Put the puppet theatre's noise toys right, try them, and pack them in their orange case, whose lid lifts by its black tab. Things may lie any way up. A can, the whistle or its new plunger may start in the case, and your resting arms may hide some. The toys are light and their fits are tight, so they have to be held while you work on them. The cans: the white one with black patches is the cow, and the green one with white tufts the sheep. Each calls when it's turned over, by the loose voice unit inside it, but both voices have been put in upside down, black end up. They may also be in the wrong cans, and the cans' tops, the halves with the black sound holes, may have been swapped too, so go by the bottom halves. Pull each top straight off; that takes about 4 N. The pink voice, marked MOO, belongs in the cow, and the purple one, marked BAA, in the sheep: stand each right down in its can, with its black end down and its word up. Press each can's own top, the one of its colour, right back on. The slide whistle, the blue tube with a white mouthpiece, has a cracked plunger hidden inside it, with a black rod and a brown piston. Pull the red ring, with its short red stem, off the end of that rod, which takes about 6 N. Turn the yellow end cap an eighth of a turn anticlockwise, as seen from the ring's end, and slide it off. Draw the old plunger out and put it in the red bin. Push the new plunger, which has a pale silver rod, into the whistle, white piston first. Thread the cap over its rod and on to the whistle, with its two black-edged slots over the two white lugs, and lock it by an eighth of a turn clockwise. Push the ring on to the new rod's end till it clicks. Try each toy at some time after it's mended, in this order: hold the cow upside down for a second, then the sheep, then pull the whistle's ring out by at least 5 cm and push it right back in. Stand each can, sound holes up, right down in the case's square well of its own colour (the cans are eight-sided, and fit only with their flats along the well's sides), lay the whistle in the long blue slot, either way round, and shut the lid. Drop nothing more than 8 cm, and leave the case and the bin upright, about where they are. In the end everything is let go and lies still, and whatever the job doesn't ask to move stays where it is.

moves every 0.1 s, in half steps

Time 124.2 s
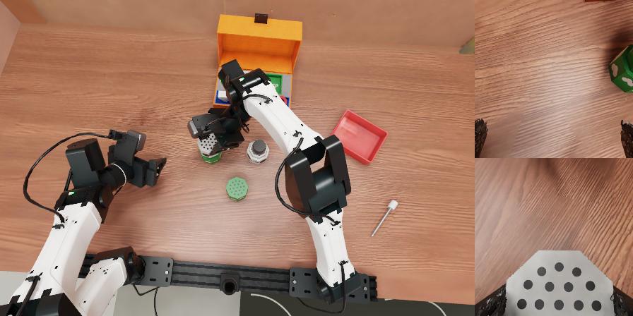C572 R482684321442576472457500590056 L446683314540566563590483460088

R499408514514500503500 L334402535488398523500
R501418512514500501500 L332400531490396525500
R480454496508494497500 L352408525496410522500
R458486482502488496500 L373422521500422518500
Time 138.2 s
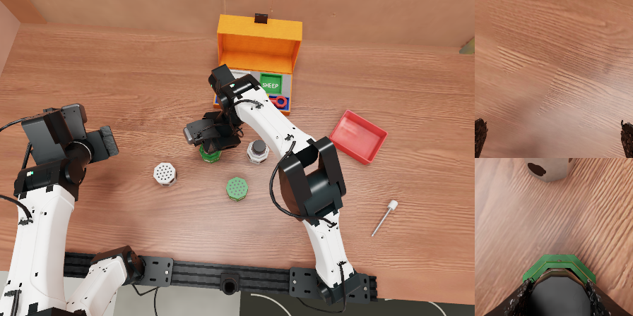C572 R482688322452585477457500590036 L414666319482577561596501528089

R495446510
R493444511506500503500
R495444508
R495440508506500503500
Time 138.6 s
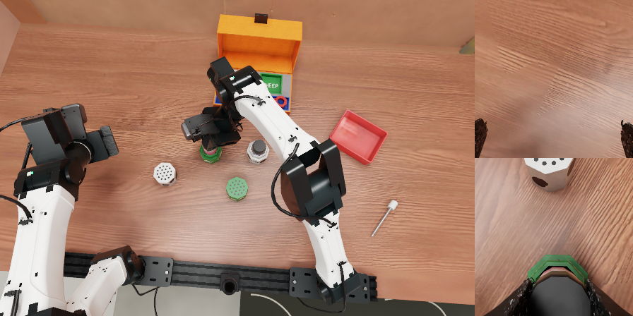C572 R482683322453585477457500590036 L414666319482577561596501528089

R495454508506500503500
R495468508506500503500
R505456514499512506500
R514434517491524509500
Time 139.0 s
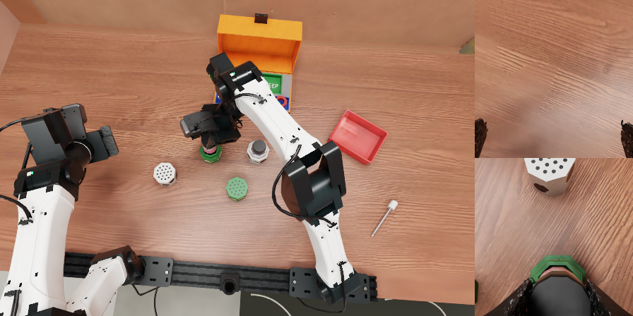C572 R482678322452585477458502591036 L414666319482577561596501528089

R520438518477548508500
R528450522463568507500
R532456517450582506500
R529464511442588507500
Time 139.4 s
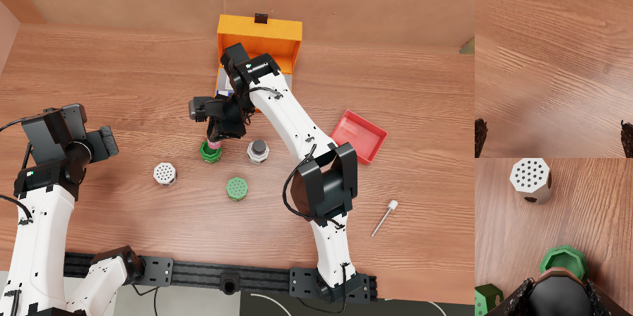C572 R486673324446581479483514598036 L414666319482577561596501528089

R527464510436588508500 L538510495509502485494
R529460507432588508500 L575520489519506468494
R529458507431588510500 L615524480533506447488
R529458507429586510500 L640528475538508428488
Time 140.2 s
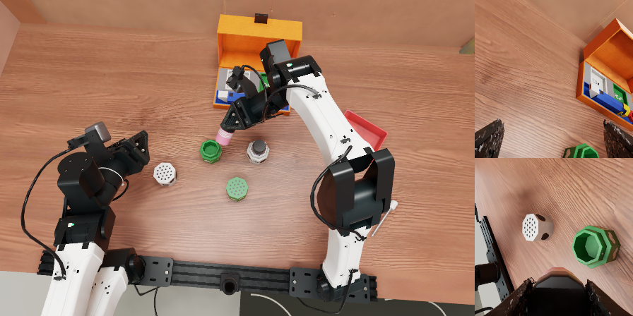C572 R496664328426566487555571544036 L445660318524537590580440504066

R531456505417576517500 L647534465495540402500
R533456505417574517500 L641542461484546407500
R532456503415570520500 L627544461475548418500
R534456503413568520500 L617554460468550429500
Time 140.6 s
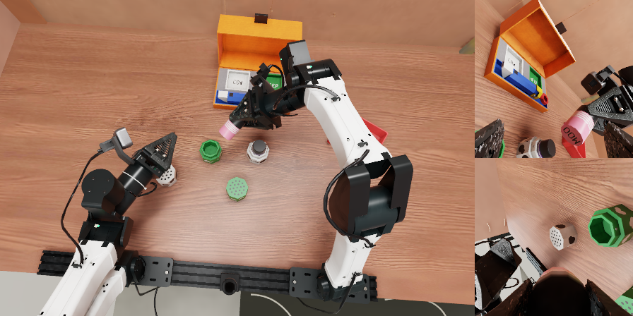C572 R501660329419558492559581497036 L464656316552511584548415481066

R534458503412564522500 L603548461464548439500
R534458503412562524500 L595546461463548447500
R530462503426552521500 L583530483468540457500
R524464500435542520500 L573522504471534462500
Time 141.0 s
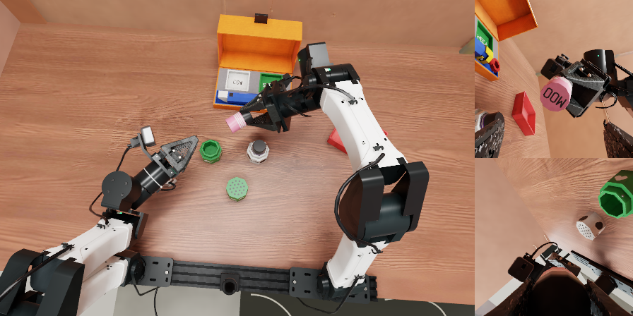C572 R507656330412548497541572444036 L480656314573495568513403479066

R514472501459528516500 L564516522476522476500
R508480499477516510500 L561508533483514487500
R500490496488506505500 L542510518488506495500
R493496493496500500500 L521512506492502499500
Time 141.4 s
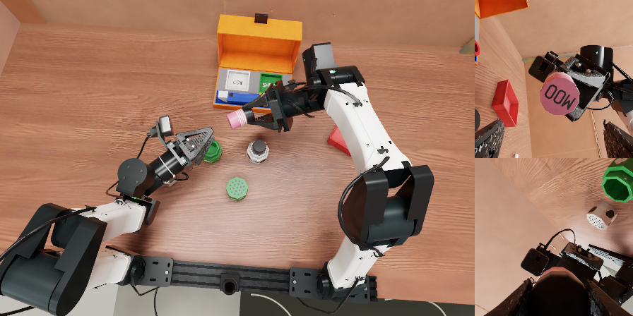C572 R507654330411545498534565432036 L489655318579493561504401483066

R495498492 L508508499496498498500
R497498494 L506500497500498498500
R498498496 L506500497
R498498496 L504504498
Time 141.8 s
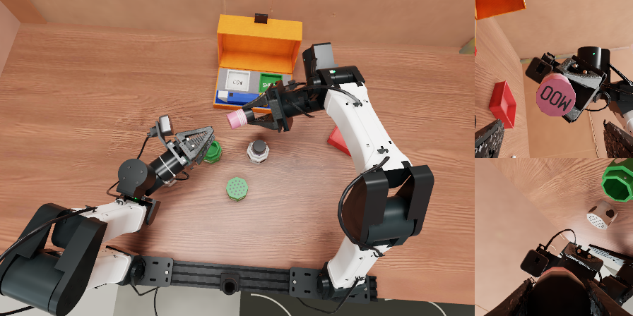C572 R507654330411545498534564431036 L489654318578491562503401483066

R498496496 L506506497
R498496496 L506506497
R498496496 L506506497
R498498496 L506506495
R498498496 L506506495
R498496496 L506506495
R498498496 L506506495
R498498496 L506506495
R500498496 L504506498
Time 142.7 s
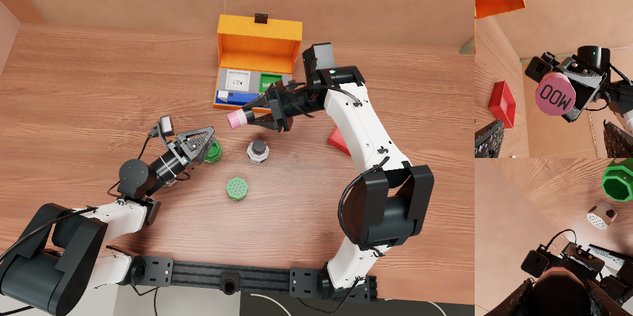C572 R507654330411545498534564431036 L489654318578491562502401483066

R500498496 L502506498
R498498496 L500506498
R498498496 L500506498
R498496496 L500506498
R498498496 L500506498
R498498496 L500506498
R498498496 L500506498
R498498496 L500506498
R498498496 L500506498
R500498496 L519514512496502504500
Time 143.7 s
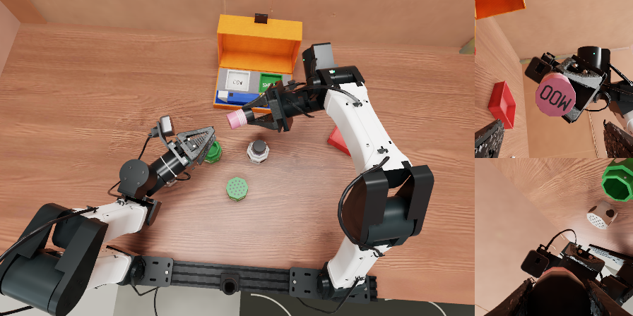C572 R507654329411545498534564431036 L490654318578491562502401483066

R500498496 L536520525497502506500
L552516538499502506500
L554508543
L550502544
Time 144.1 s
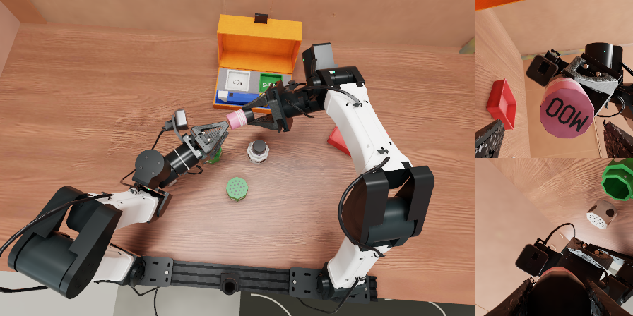C572 R507654329411545498534564431036 L498655322580493560503401484066

L548500544502498504500
L529506532
L514510519
L503498508500498502500
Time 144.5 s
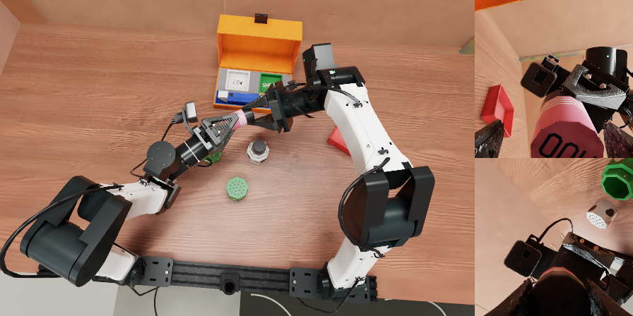C572 R507654329411545498534564431036 L502655326580492560503402483066

L502484504502500498500
L502484504
L502482502
L502484502
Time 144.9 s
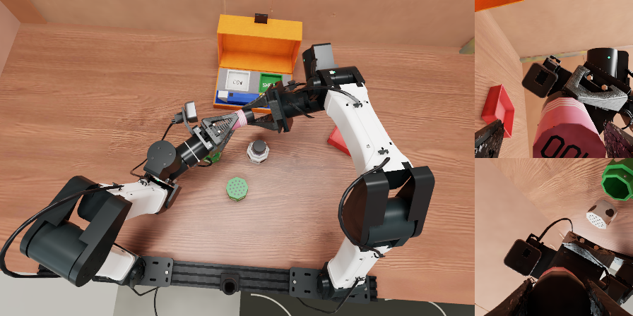C572 R507654329411545498534564431036 L502655326579493560503401484066

L502484502
L502484502
L502484502
L502484502
L502484502
L502484502
L502488502
L502494502
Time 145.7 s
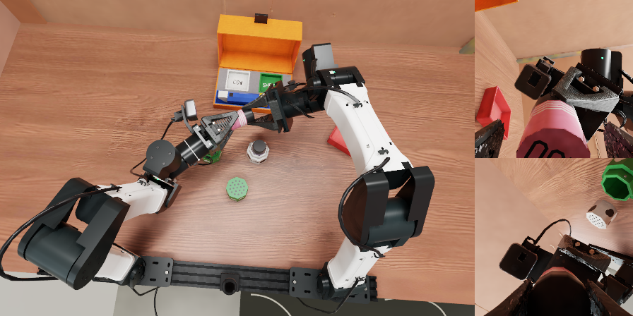C572 R507654329411545498534564432036 L502653327579491560502402482066

hold
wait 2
L500502500500500500494
L500502500500500500494
L500502500500500500488
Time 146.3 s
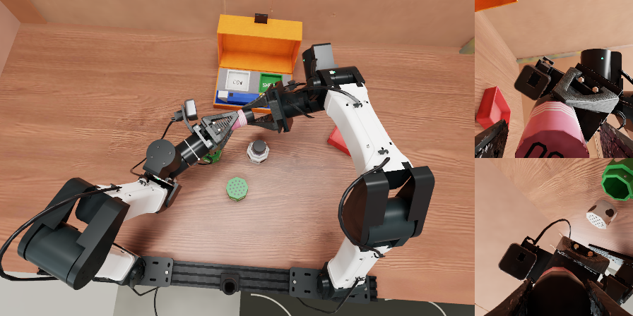C572 R507654329411545498534564432036 L503653327579491560502402482061

L500502500500500500488
L500502500500500500488
L500502500500500500488
L500502500500500500488
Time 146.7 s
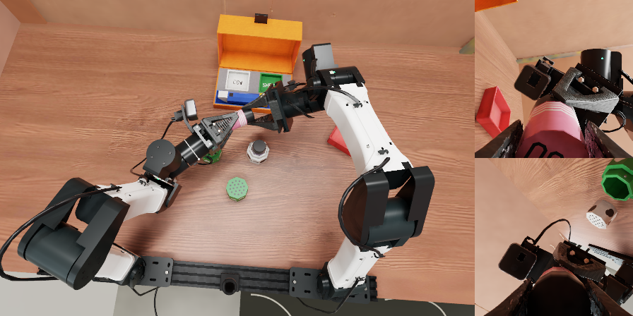C572 R507654329411545498534564432036 L503653327579491560502402482040

L500502500500500500488
L500502500500500500488
L500502500500500500488
L500502500500500500494
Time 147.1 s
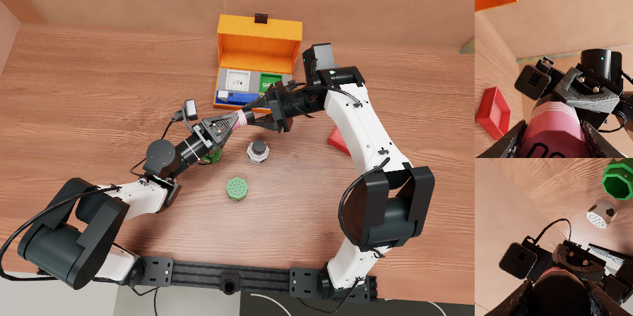C572 R507654329411545498534564432036 L503653327579491560502402482036

L500502500500500500494
L500502500500500500494
L500502500500500500504
hold
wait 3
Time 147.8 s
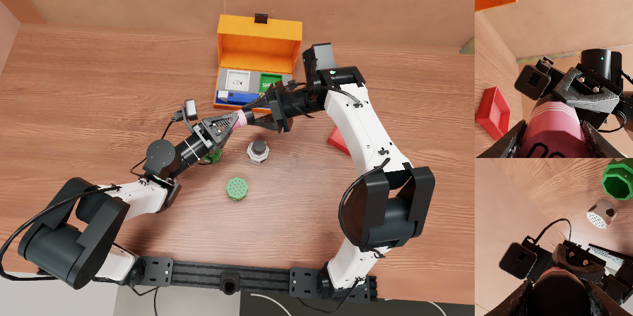C572 R507654329411545498534565432036 L503653327579491560502402482036

R500502500498500500527
R500500500498500500527
R500500500500500500514 L500504500
L500506500
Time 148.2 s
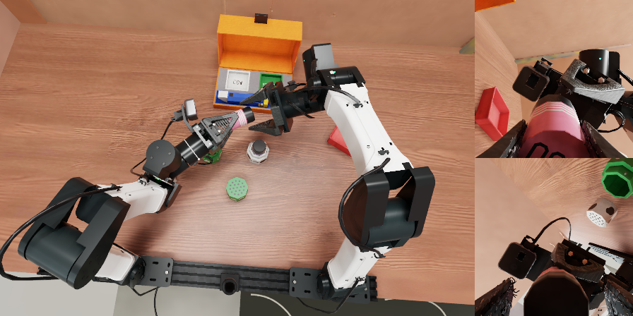C572 R507654329411545498534564431062 L503652327579490560502402481036

L500504500
L500504500
R529490509498502502500 L500504500
R556478515496504504500 L500504500
R582464517508502501500 L500504500
R600462523522498496500 L500504500
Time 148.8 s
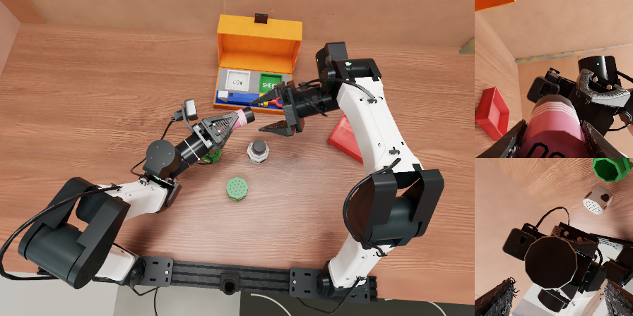C572 R513649326410544496533560427062 L503652327579490560502402481036

R568490502551480485500 L480520498500492518500
R533516491578464477500 L459536494503484534500
R518538478588456468500 L444530485515482553500
R522542474587454464500 L436512482526482564500
